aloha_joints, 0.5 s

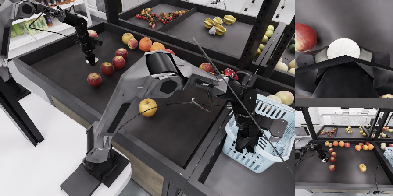R joints -42 121 -85 -28 41 70, 310 -671 147, 4 -45 -89, 99 -6 8, 15. L joints -8 127 -84 -7 53 30, 409 214 87, 1 -11 -99, 56 82 -8, 67. Camera -153 -583 700, 57 42 -70, 58 -81 0
[-0.146, 2.214, -1.472, -0.129, 0.922, 0.531, 0.78, -0.742, 2.116, -1.482, -0.485, 0.715, 1.225, 0.17]

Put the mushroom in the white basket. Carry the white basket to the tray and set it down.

[-0.133, 2.195, -1.545, -0.190, 1.020, 0.305, 0.31, -0.720, 2.015, -1.641, -0.354, 0.934, 1.046, 0.00]
